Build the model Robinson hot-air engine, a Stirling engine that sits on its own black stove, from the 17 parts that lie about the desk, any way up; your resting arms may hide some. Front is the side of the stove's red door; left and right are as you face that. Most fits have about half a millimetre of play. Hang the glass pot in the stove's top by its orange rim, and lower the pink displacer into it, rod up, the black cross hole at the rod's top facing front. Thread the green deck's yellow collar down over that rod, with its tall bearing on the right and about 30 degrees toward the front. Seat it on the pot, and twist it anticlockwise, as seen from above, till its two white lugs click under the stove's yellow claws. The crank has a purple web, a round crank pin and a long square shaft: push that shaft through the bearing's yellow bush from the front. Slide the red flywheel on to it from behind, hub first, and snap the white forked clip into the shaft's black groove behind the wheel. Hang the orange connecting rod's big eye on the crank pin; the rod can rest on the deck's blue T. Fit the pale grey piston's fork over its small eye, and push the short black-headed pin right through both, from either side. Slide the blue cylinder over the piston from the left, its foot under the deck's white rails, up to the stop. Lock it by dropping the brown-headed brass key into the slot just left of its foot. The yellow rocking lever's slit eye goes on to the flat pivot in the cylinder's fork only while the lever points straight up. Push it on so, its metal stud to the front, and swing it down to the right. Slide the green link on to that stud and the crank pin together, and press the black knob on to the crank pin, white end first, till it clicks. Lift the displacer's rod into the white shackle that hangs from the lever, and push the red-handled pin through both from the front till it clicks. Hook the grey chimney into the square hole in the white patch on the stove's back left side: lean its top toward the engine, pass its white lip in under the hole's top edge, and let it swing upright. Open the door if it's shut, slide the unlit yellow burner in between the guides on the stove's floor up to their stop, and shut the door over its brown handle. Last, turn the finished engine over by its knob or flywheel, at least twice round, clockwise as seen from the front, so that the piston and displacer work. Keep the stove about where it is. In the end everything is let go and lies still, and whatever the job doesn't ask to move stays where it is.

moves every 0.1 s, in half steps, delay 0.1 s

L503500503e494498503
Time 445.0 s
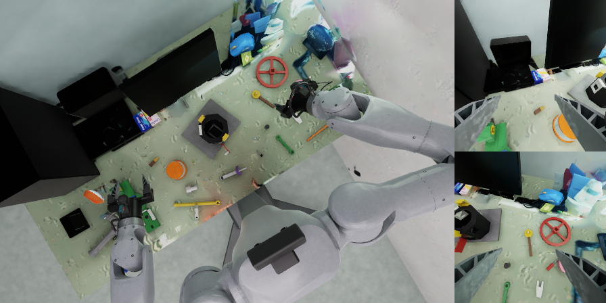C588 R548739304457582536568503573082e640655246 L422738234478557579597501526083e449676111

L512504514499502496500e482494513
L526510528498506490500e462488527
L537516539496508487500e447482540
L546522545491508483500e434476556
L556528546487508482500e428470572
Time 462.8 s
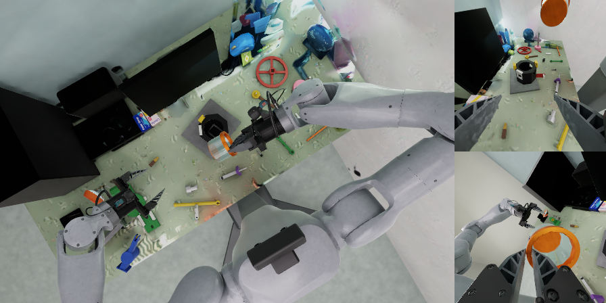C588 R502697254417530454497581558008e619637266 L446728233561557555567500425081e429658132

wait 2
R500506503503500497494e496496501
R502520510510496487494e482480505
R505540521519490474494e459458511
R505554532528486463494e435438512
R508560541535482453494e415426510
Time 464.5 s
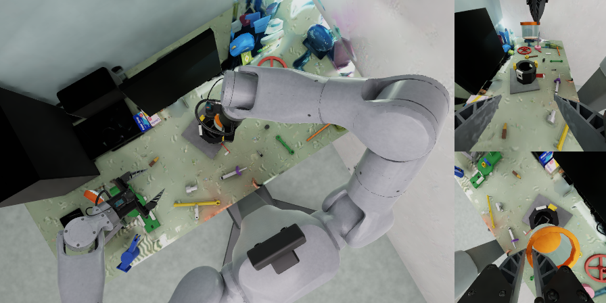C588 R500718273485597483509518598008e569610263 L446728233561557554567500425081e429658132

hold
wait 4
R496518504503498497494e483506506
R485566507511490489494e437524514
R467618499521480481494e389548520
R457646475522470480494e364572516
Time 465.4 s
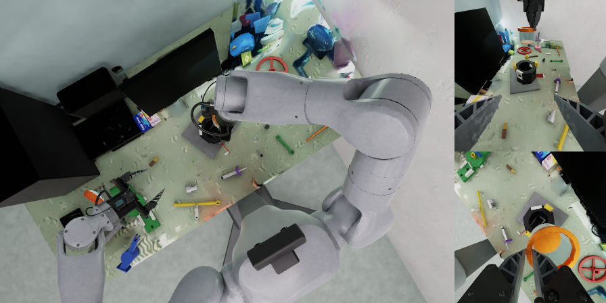C588 R498726275490599490505510599008e562612264 L446728233561557554567500425081e429658132

R457640453515468484494e373578508
R470598457508478489494e414560500
R488544475503490494494e462530499
R496510493
hold
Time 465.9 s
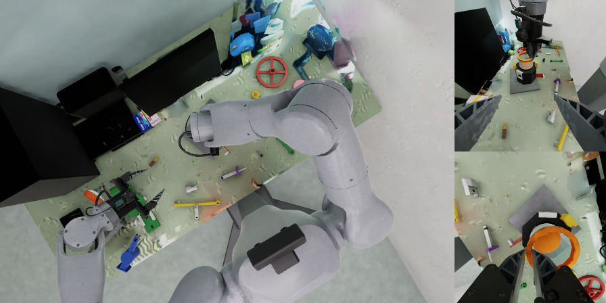C588 R491750269501600500488500599008e540625266 L446728233561557554567500425081e429658132

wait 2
R497504503
R497508503501498501494
R499516501
R501522501
R503516500
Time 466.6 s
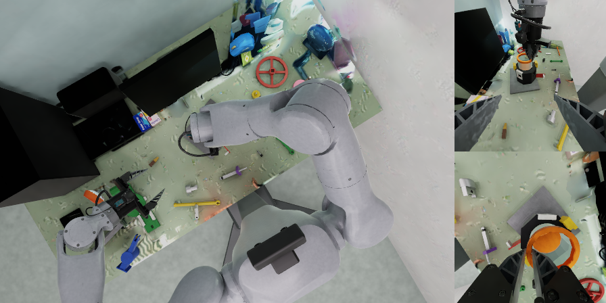C588 R490752269500600501487499599008e540627266 L446728233561557554567500425081e429658132

R500514500
R499514501
R500518500
R500516500
R500514500
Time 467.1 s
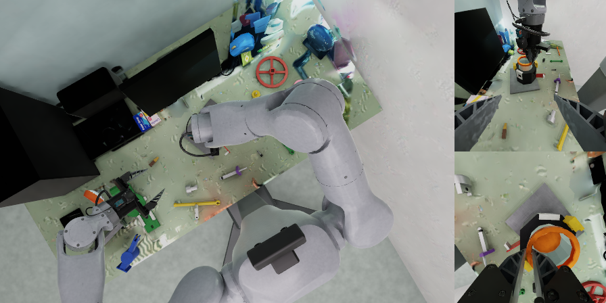C588 R490756269500600501487499599008e538629267 L446728233561557554567500425081e429658132

R500512500
R500512500
R500512500
R500510500
R500510500
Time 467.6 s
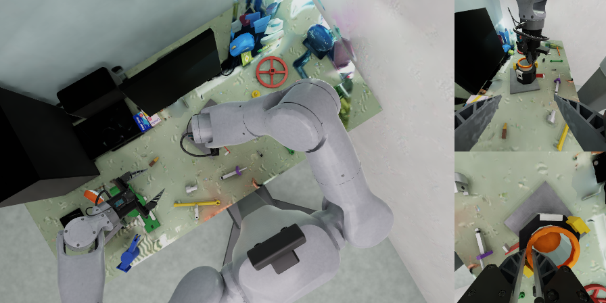C588 R490758269500600501487499599008e537631268 L446728233561557554567500425081e429658132

R500510500
R500508500
R500508500
R500508500
R500508500
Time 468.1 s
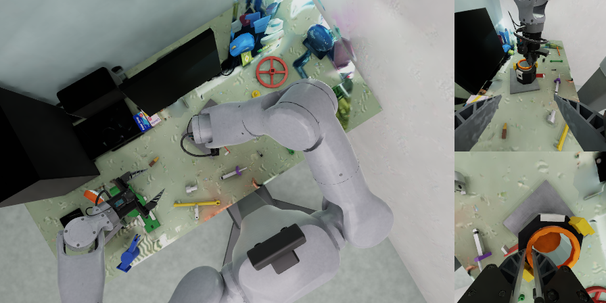C588 R490761269500600501487499599008e536633268 L446728233561557554567500425081e429658132

R500508500
R500510500
R500510500
R500508500
R500504500
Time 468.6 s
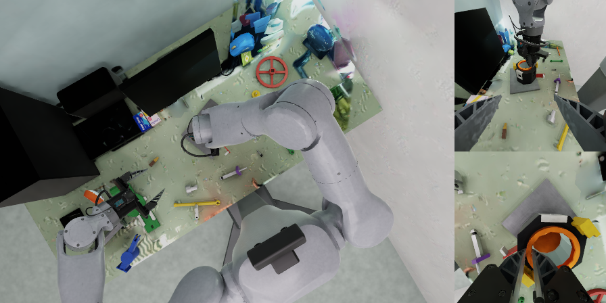C588 R490762269500600501487499599008e536634268 L446728233561557554567500425081e429658132

hold
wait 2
R500502500499500501514
R500502500499500501508
hold
hold
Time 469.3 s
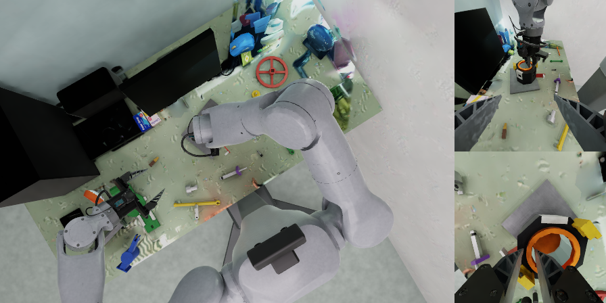C588 R490763269499600501487499599015e536634269 L446728233561557554567500425081e429658132

hold
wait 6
R500478500e507484496
R500440500e521458490
R496428501e527450487
R494456503e515472493
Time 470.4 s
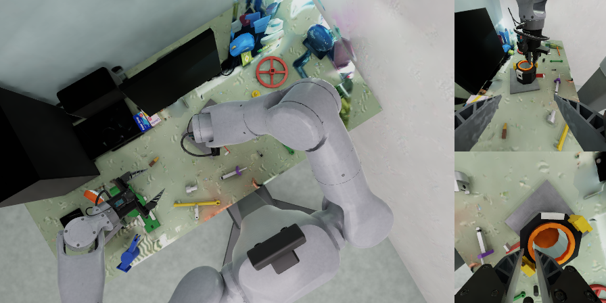C588 R491756269500600500487500599015e538631268 L446728233561557554567500425081e429658132

R497486500
hold
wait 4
R503498517501502501500e504498501
R516494561504504504500e523496511
R539488618509508508500e548492525
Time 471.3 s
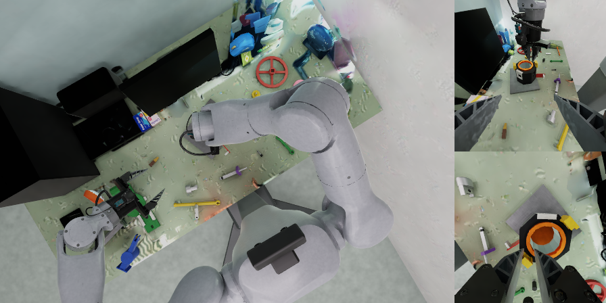C588 R491753272499600501488499599015e542627268 L446728233561557554567500425081e429658132

R568482663511514511500e574488533
R609480684513516510500e594488535
R653482682510514507500e612492534
R691490660506514503500e622498529
R718502623501514499500e625504521
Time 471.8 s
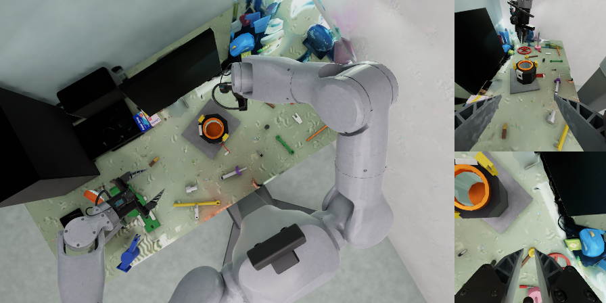C588 R517749311493599510494489599015e561626275 L446728233561557554567500425081e429658132

R729514577496512496500e622510512
R720524535489508495500e609516505
R692528503484506493500e592520500
R650526486487506493500e571518496
R589516486491504497500e545512496
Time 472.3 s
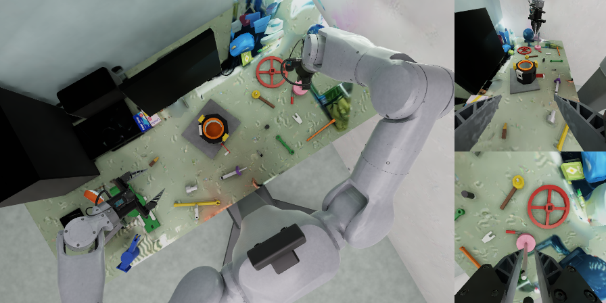C588 R572755323499600502499498600015e587628277 L446728233561557554567500425081e429658132

R534506494e518504498
R507500501
hold
hold
hold
R501512501501502499511
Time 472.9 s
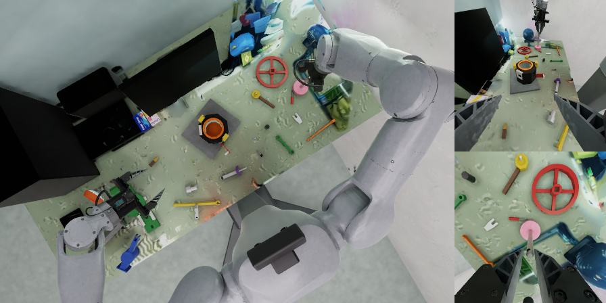C588 R576755322499600500500500600015e591630277 L446728233561557554567500425081e429658132

R501522501501502499511
R501528499499500499506
R501526499
R500524500
R500522500
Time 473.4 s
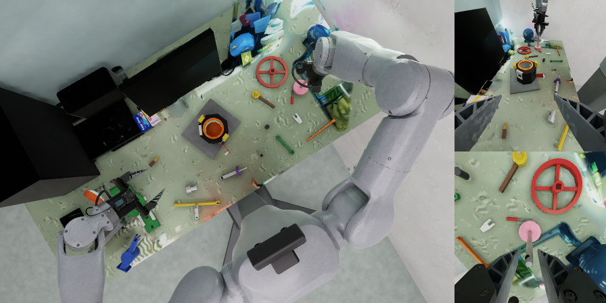C588 R576761322500600501500499600025e591633279 L446728233561557554567500425081e429658132

R500516500
R501516499
R500516500
R500516500
R500514500
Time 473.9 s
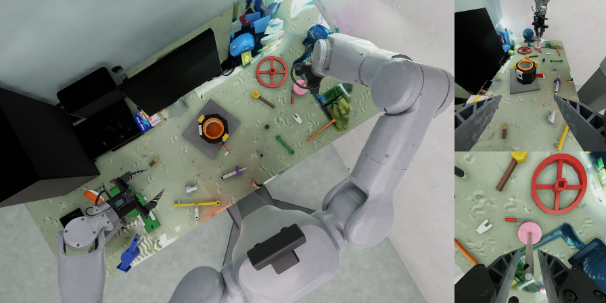C588 R576764322500600500500500600025e590635280 L446728233561557554567500425081e429658132

R501512499
R500512500
R500512500
R500510500
R500510500
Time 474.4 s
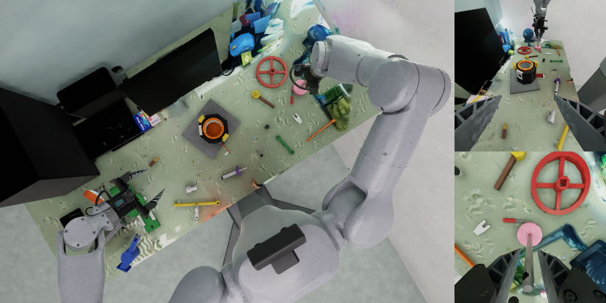C588 R576766322500600500500500600025e590637281 L446728233561557554567500425081e429658132

R501510501
R500512500
R500512500
R500510500
R500510500
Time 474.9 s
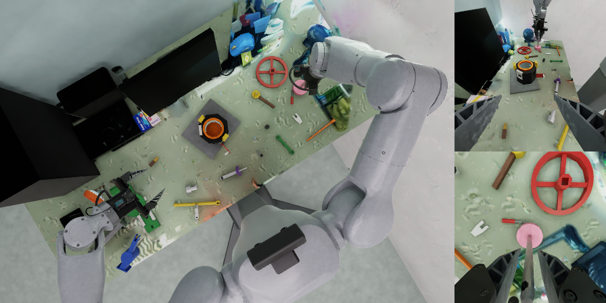C588 R576769323500600500500500600025e589639282 L446728233561557554567500425081e429658132

R500510500
R501508499
R503506500
R500504500
hold
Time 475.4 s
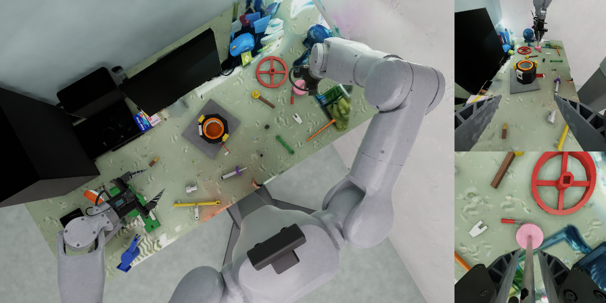C588 R576770322500600500500500600025e589640282 L446728233561557554567500425081e429658132

hold
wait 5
R501500501500500500475
R501500501500500500475
R500500500500500500487
R499500499500500500487
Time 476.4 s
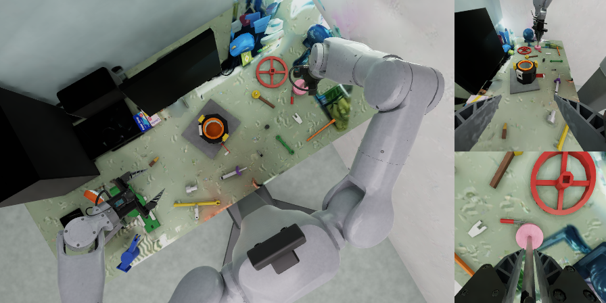C588 R576770323500600501501499600015e589640283 L446728233561557554567500425081e429658132

R499500499500500500487
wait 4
R501500499500500500514
R501500499500500500511
R500500500500500500508
hold
hold
hold
R501486501
R500474500
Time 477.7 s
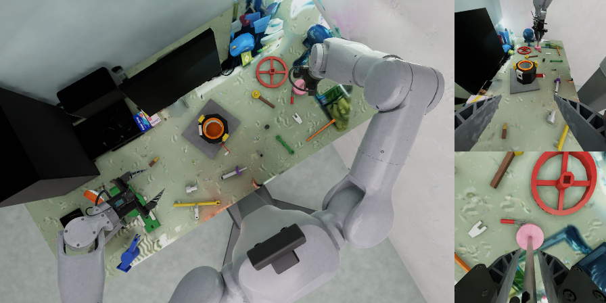C588 R576770323500600501501499600025e589640282 L446728233561557554567500425081e429658132

R499468501
R499476501
R501476501
R501472499
R499468501499498499500
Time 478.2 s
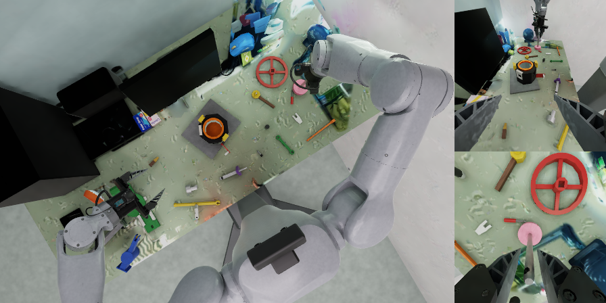C588 R576764323500600501501499600025e590635280 L446728233561557554567500425081e429658132

R499474501
R500486503
R503496500
hold
hold
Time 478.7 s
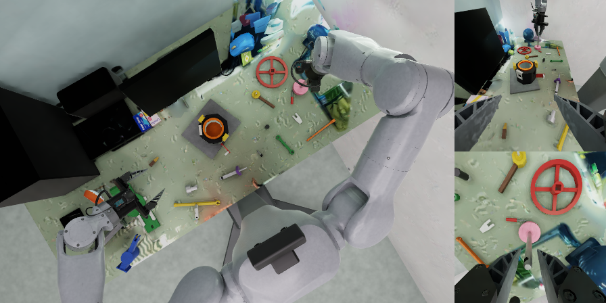C588 R576760323500600500500500600025e590633279 L446728233561557554567500425081e429658132

R501500499500500500476
R500500500500500500476
R500500500500500500489
R500500500500500500492
R500500500500500500491
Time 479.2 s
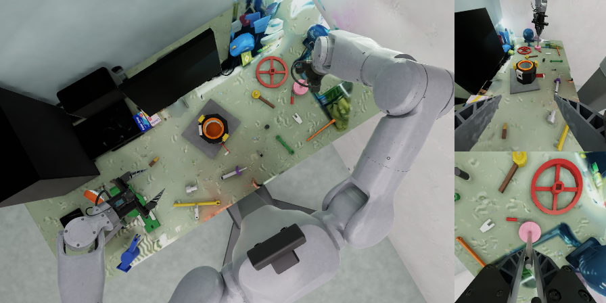C588 R576760323501600500500500600010e590632279 L446728233561557554567500425081e429658132

R500500500500500500491
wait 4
R500482500e504488493
R500448500e511466480
R497438503e514460474
R496462507e507476484
R499488504
hold
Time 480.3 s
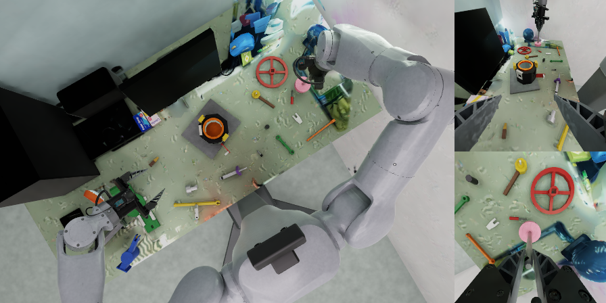C588 R576751323501600500500500600010e591627276 L446728233561557554567500425081e429658132

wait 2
R480490503501492501491e493494499
R428470514506472506491e473484496
R357442518510446510491e445470491
R298420504513422513491e418458484
R263410471513404510491e398452473
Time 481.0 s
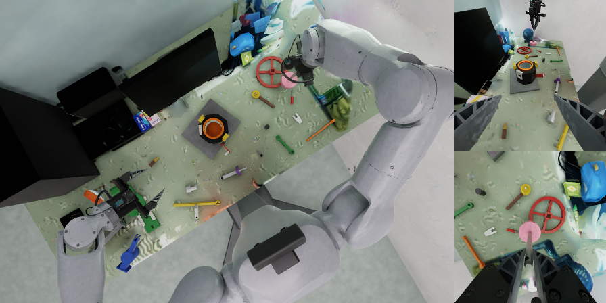C588 R551741325493600505466493594010e581622273 L446728233561557554567500425081e429658132

R256414424510392504491e386454462
R270428380507386498491e383458451
R304448349506388491491e386466442
R346468337503396486491e394476439
R392486347501410484491e411486442
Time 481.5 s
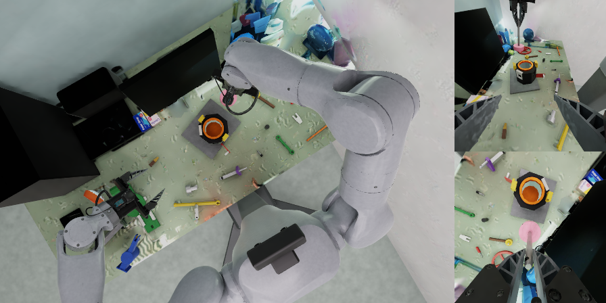C588 R502725299491600501406491532010e558614264 L446728233561557554567500425081e429658132

R433498379503432486491e433492452
R466502423503460489491e459496468
R487500468500484494491e483498486
R498500493
hold
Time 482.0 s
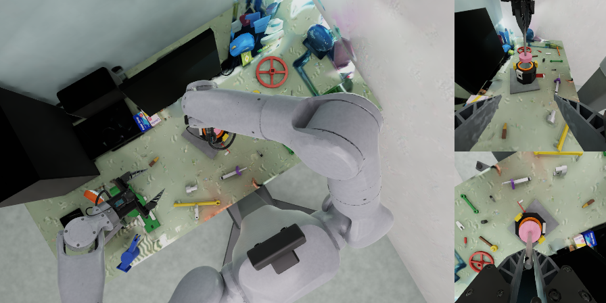C588 R489724278500600500400500490010e545612256 L446728233561557554567500425081e429658132

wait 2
R499512501e497506506
R500538503e490518516
R503546500e489524520
R504530496e493514513
R501510496
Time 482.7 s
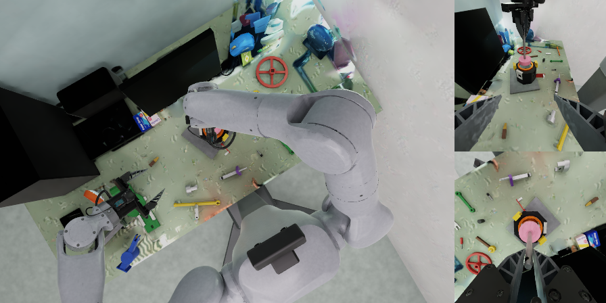C588 R489730279500600500400500490010e544614258 L446728233561557554567500425081e429658132

hold
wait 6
R499506499
R497512497503498500491
R497518497
R500524497
